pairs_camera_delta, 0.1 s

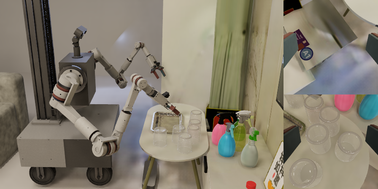R 171 88 1631, 64 52 57, 49 30 -82, 78. L 161 -138 2456, 50 85 -16, -66 25 -71, 78. Base. Camera 867, 0 -94 -34

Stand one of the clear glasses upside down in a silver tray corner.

R: position x=+0 y=+0 z=+0 | L: position x=+0 y=+0 z=+0 rotation rx=-0.1 ry=-0.1 rz=+0.1 | base forward=+10 left=+3 turn_left=+0.4
